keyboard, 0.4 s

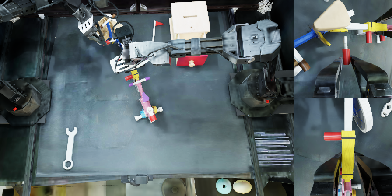R -64 790 379, -13 95 28, 92 2 39, 21. L -174 772 473, 55 78 -29, 27 -50 -82, 13. Camera 914, -1 95 30, 100 1 0

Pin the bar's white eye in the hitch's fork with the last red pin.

R> x21 L> d3 w3 x13
